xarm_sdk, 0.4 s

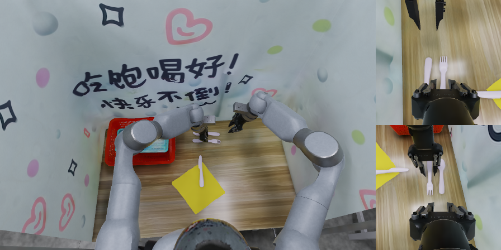R 619 -145 109, 6 31 -95, 100 -4 5, 34. L 588 -35 35, 6 -29 -96, -100 -3 -5, 32. Camera 29 36 1257, 46 3 -89, 6 -100 0
right.set_servo_cartesian([618.8, -144.8, 108.7, 176.9, -18.3, 88.9])
right.set_gripper_position(280)
left.set_servo_cartesian([588.2, -34.5, 34.5, -176.9, -16.9, -89.2])
left.set_gripper_position(265)

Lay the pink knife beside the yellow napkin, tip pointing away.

right.set_servo_cartesian([618.6, -144.7, 108.5, 176.9, -18.3, 88.9])
right.set_gripper_position(287)
left.set_servo_cartesian([551.4, -31.4, 49.3, -176.4, -18.3, -74.4])
left.set_gripper_position(271)
